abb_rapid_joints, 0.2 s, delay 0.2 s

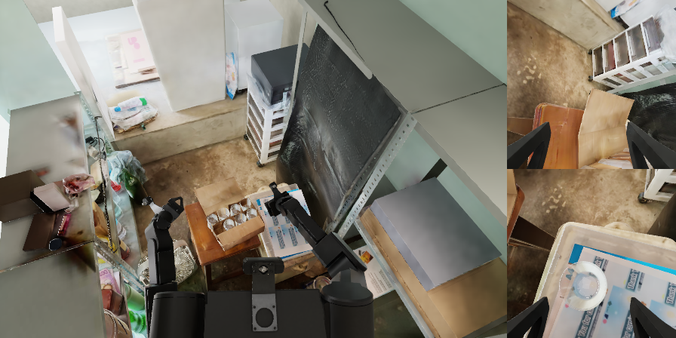R joints -31 18 45 -71 -34 -1 45, 540 -89 22, 55 33 -77, 52 -86 0, 69. L joints 6 -17 11 101 58 21 -49, 478 319 144, 85 -23 -48, 22 -67 71, 66. Camera -110 39 1289, 55 -3 -84, -3 -100 2
T_ROB_R: MoveAbsJ [-31.5,18.0,44.8,-70.6,-33.7,-0.9,44.9], vmax, fine, tool0;
T_ROB_R: g_MoveTo 69.3;
T_ROB_L: MoveAbsJ [6.3,-16.8,10.8,100.8,58.4,21.4,-49.4], vmax, fine, tool0;
T_ROB_L: g_MoveTo 65.6;

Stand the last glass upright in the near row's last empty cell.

T_ROB_R: MoveAbsJ [-31.5,17.7,45.0,-70.6,-33.4,-0.9,44.8], vmax, fine, tool0;
T_ROB_R: g_MoveTo 70.4;
T_ROB_L: g_MoveTo 66.1;
